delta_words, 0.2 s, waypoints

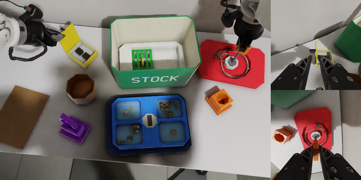R 351 670 436, 15 99 -6, 38 0 92, 13. L -259 679 493, 48 74 47, 79 -14 -59, 19. Camera 787, 0 92 40, 100 0 0

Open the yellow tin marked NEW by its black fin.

R right 0 tipaway 0 close 13 L left 2 up 24 near 7 cw 1 tipleft 1 open 1
